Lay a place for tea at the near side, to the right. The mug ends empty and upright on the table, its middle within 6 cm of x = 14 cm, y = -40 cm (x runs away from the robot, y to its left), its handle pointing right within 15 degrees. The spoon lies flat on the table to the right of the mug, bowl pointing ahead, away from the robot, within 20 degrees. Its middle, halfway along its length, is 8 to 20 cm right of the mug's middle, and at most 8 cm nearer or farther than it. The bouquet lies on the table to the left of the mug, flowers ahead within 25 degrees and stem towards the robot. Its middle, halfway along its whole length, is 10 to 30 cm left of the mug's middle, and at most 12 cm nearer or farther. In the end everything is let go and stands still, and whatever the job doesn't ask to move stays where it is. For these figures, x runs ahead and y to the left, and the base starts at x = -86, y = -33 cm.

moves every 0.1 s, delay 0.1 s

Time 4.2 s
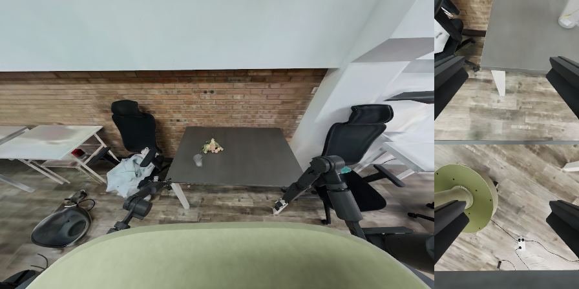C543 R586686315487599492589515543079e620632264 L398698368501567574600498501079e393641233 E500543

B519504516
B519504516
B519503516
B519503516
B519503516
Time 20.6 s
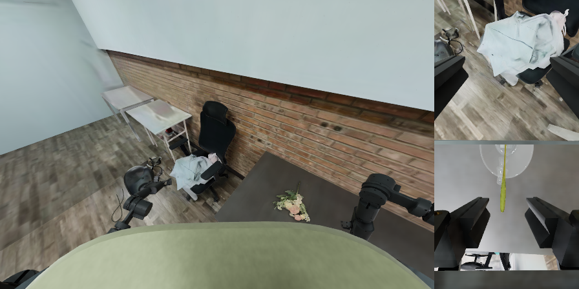C543 R657686275533592479554500584040e674584246 L398699368500567574600498501079e393641234 E500543

R502510497500502500500
R503519494500503500500
R504522493500503500495
R504523493500503500495
R504523493500503500492
R504522493500503501500
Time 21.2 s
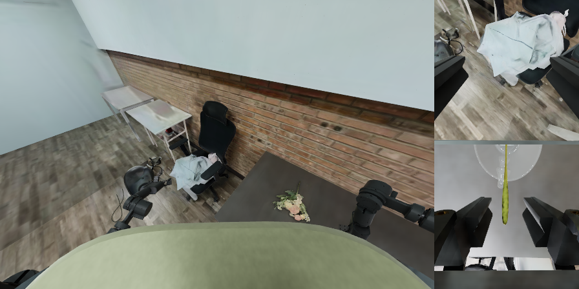C543 R659697273532592477559500581034e673587245 L398699368500567574600498501079e393641234 E500543

R502513496500502501467e499502500
R500504499500501500469
R500501501500500500482
R500501501500500500494
R500500500500500500494
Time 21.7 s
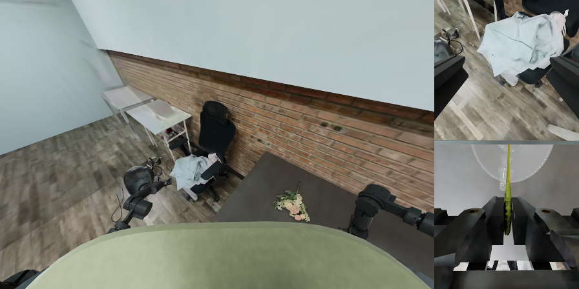C543 R660700271531592476560500580007e673587244 L398699368500567574600498501079e393641234 E500543

R500500500500500500494
R504488497
R508475494
R513468492
R513466491
